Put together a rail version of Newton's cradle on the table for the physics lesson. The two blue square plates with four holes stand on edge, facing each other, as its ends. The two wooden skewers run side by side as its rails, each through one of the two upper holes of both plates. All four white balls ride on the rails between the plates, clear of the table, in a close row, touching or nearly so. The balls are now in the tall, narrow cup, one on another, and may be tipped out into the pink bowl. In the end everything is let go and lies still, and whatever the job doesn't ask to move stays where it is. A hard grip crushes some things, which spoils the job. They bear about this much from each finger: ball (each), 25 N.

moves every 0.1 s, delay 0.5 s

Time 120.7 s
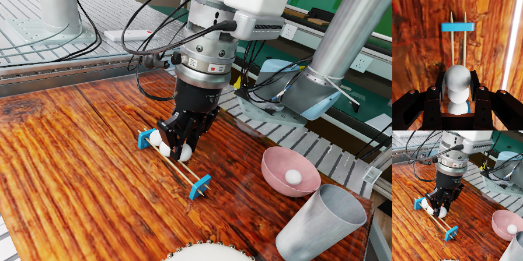C536 R509576329500600499570501572036

R499502501
hold
hold
R500501501500500500509
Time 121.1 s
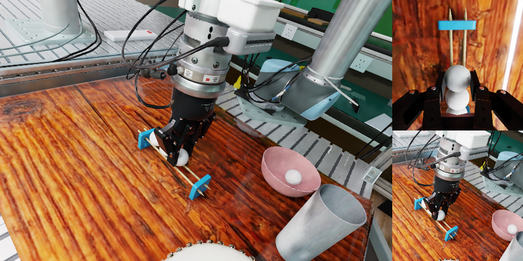C536 R508579329500600499569501572036

R500501500500500500509
R500500500500500500509
R500500500500500500509
R500500500500500500506
hold
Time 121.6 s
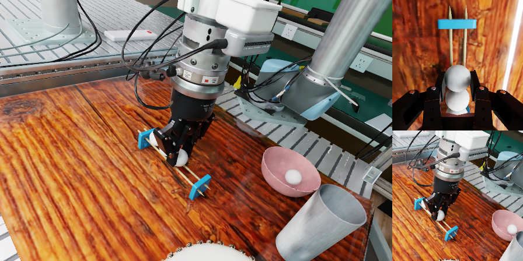C536 R508580330499600499569501572036

hold
R500492500
R500484500
R509468501500497500500
